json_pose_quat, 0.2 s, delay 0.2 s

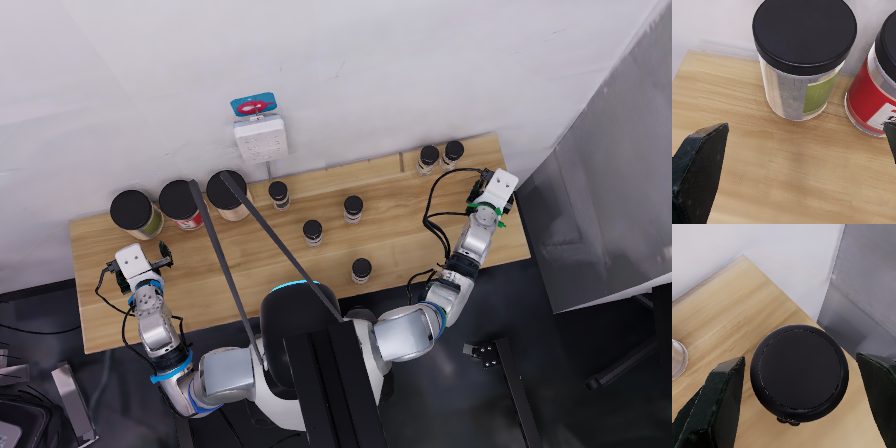R 278 -443 95, 59 -50 -64, -65 -76 -1, 55. L 281 308 154, 81 16 -57, 19 -98 0, 79. Camera -51 -25 1507, 22 -5 -97, -21 -98 0
{"right": {"position": [0.278, -0.443, 0.095], "rotation": [0.146, 0.847, -0.316, 0.401], "gripper": 0.055}, "left": {"position": [0.281, 0.308, 0.154], "rotation": [0.044, -0.881, -0.085, -0.462], "gripper": 0.079}}

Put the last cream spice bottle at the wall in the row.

{"right": {"position": [0.286, -0.444, 0.095], "rotation": [0.148, 0.846, -0.310, 0.407], "gripper": 0.000}, "left": {"rotation": [0.044, -0.882, -0.085, -0.462], "gripper": 0.080}}
